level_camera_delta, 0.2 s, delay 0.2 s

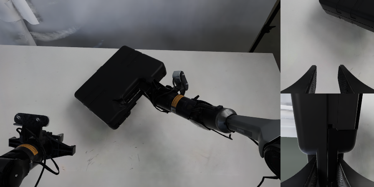R 12 597 419, -69 34 63, 38 92 -9, 21. L -238 584 245, 9 76 65, 99 0 -14, 24. Camera 747, 0 83 56, 100 0 0

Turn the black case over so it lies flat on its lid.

R546410480529500493479 L500500500500500500499
